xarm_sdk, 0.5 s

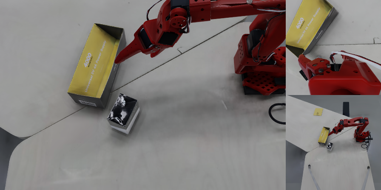R 230 -5 80, 31 -1 -95, -87 -41 -27, 71. Camera 212 262 527, 5 -38 -92, -100 0 -5
arm.set_servo_cartesian([230.4, -5.4, 80.4, -163.9, -7.8, -66.7])
arm.set_gripper_position(535)

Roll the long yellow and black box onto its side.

arm.set_servo_cartesian([261.5, -31.4, 86.6, -165.4, -2.6, -86.2])
arm.set_gripper_position(282)
